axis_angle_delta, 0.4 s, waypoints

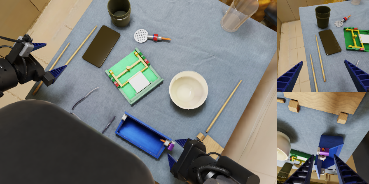R 185 -179 100, 12 36 -92, -99 -3 -14, 49. L 239 313 131, 78 -22 -59, -25 -97 3, 103. Camera 167 -56 904, 14 9 -99, 52 -85 0

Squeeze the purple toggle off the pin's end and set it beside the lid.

right position: 0.2 0.7 -1.6; rotation: -0.05 0.95 -0.30 1.6; gripper: 4.8
